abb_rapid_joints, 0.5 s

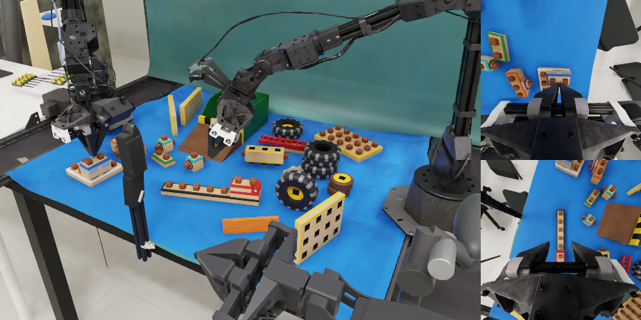R joints 18 6 19 1 35 -1, -139 -31 132, -15 47 -87, 95 32 0, 48. L joints -43 1 32 -2 58 -37, -218 249 79, -2 3 -100, -100 8 2, 0. Camera -777 -448 546, 75 42 -51, 49 -87 0
T_ROB_R: MoveAbsJ [17.8,6.1,19.1,0.7,35.3,-1.3], vmax, fine, tool0;
T_ROB_R: g_MoveTo 47.5;
T_ROB_L: MoveAbsJ [-43.0,0.7,32.2,-2.3,57.7,-37.4], vmax, fine, tool0;
T_ROB_L: g_MoveTo 0.0;

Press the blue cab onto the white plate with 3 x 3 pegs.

T_ROB_R: g_MoveTo 47.9;
T_ROB_L: MoveAbsJ [-43.2,1.0,34.3,-2.2,54.6,-37.6], vmax, fine, tool0;
